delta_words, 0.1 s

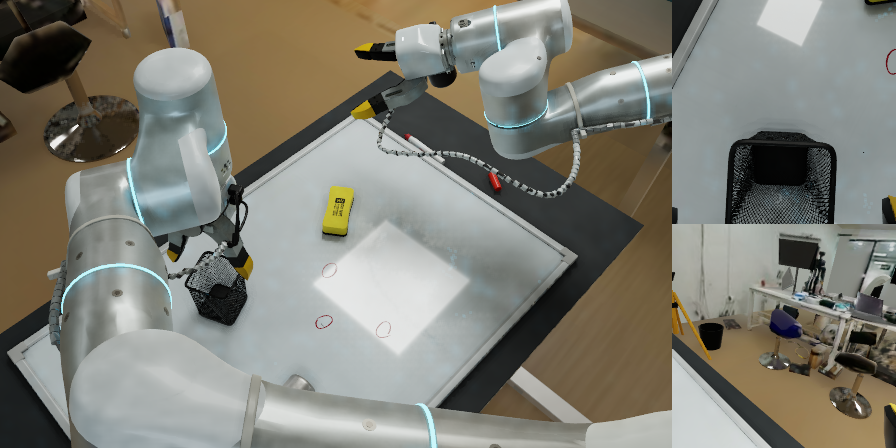R 29 781 938, -93 35 10, 5 -15 99, 134. L -211 886 585, 0 100 0, 93 0 -36, 110. Camera 1018, 0 79 61, 100 0 0

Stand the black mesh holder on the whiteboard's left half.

L down 4 tipaway 0 open 1
